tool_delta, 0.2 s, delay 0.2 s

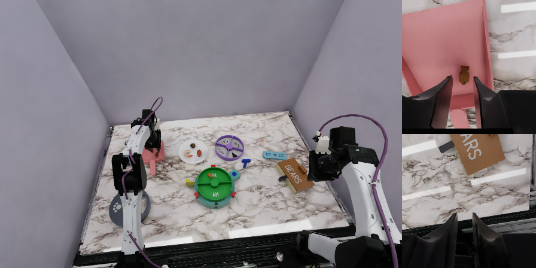R 414 678 360, 4 91 41, 100 0 -8, 20. L -260 839 618, -1 93 36, 100 0 4, 28. Camera 882, -2 76 65, 100 2 0

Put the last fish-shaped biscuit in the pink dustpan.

R500500500500500500501 L497529437503497491501
